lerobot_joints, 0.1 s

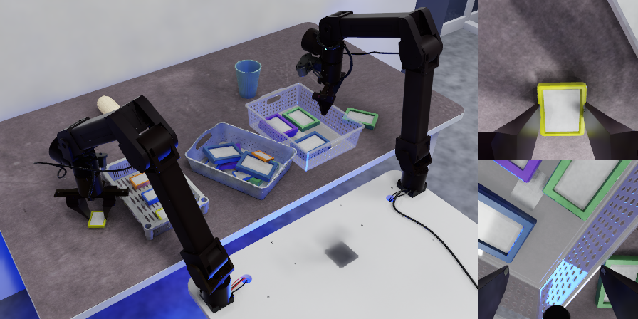R joints 7 98 79 -71 1 -28, 306 -275 110, -1 -2 -100, 56 -83 1, 84. L joints 18 117 83 -57 -1 52, 355 422 20, -1 0 -100, -56 -83 1, 38. Camera -592 658 955, 63 -44 -64, -57 -82 0
{"right_j1.pos": 6.8, "right_j2.pos": 97.6, "right_j3.pos": 79.1, "right_j4.pos": -71.1, "right_j5.pos": 1.2, "right_j6.pos": -27.6, "right_grip.pos": 92, "left_j1.pos": 17.6, "left_j2.pos": 117.4, "left_j3.pos": 83.2, "left_j4.pos": -56.5, "left_j5.pos": -0.5, "left_j6.pos": 51.9, "left_grip.pos": 42}

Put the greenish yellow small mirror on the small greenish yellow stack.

{"right_j1.pos": -6.4, "right_j2.pos": 96.7, "right_j3.pos": 77.7, "right_j4.pos": -69.9, "right_j5.pos": 0.1, "right_j6.pos": -39.9, "right_grip.pos": 93, "left_j1.pos": 17.2, "left_j2.pos": 114.3, "left_j3.pos": 86.6, "left_j4.pos": -63.3, "left_j5.pos": -0.2, "left_j6.pos": 52.4, "left_grip.pos": 34}
